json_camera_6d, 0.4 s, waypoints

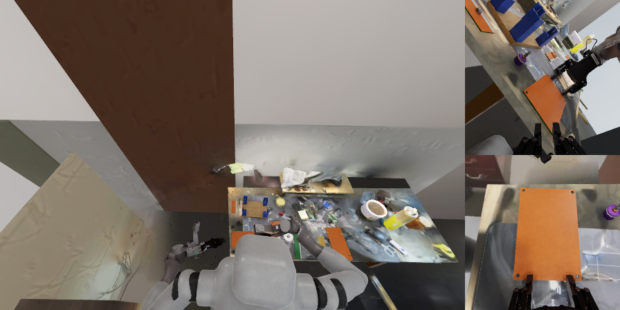R 151 509 1120, -58 53 61, -2 -76 64, 44. L -55 513 1100, 94 -13 33, 32 -10 -94, 14. Camera 1197, -1 -65 -76
{"right": {"position": [0.151, 0.509, 1.120], "rotation": [-0.811, -0.366, -0.456, -0.018, -0.764, 0.645], "gripper": 0.044}, "left": {"position": [-0.055, 0.513, 1.100], "rotation": [-0.154, -0.987, 0.055, 0.317, -0.102, -0.943], "gripper": 0.014}}

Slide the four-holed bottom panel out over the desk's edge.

{"right": {"position": [0.116, 0.515, 1.120], "rotation": [-0.814, -0.366, -0.452, -0.019, -0.760, 0.650], "gripper": 0.044}, "left": {"position": [-0.084, 0.532, 1.111], "rotation": [-0.385, -0.808, 0.446, 0.115, -0.521, -0.846], "gripper": 0.020}}
